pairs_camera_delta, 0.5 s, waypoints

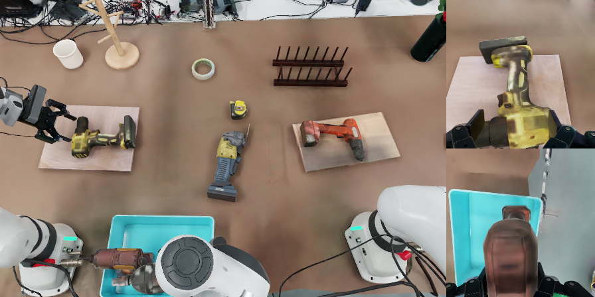R -110 300 725, -18 42 89, 10 91 -41, 57. L -528 -67 1079, 64 34 69, -3 91 -42, 81. Camera 1072, -1 -42 -91

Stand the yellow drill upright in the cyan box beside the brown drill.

R: position x=-2 y=+21 z=+48 rotation rx=-0.1 ry=-0.3 rz=+0.2 grip=-41 | L: position x=+56 y=+20 z=+37 rotation rx=+0.3 ry=-0.5 rz=+0.1 grip=+1
